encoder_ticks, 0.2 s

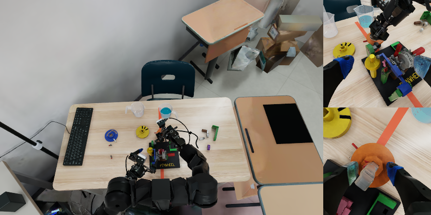R joints 42 5 -55 41 37 1 -36, 403 -11 62, 45 29 -84, 54 -84 0, 43. L joints 28 -32 24 109 -14 2 -2, 238 65 164, 81 -48 -33, -51 -86 0, 91. Camera -87 -10 1242, 50 0 -87, -3 -100 -2
2522,2104,1424,2519,2467,2064,1640,43,2362,1685,2326,3288,1890,2069,2029,91

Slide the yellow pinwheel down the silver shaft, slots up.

2522,2104,1424,2519,2467,2064,1640,44,2362,1685,2326,3288,1890,2069,2029,87
